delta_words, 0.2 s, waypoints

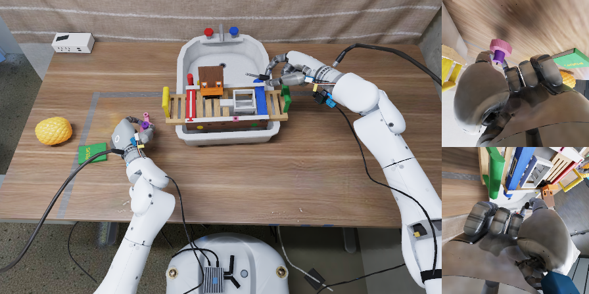R 125 643 551, -69 72 4, -12 -6 -99, 14, tips -45 -150 231, -44 -170 231, -20 -142 134, 1 -143 131, 21 -149 123. L -248 780 481, 24 79 56, -93 2 36, 20, tips -63 151 218, -63 180 219, -32 149 122, -11 150 120, 9 156 112. Camera 845, -1 89 46, 100 1 0

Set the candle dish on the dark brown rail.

R left 4 up 1 near 7 tipaway 3 ccw 3 tipright 4 close 14t500500500i500500500m500500500 L left 2 up 40 near 1 cw 4 close 20i500500500r500500500
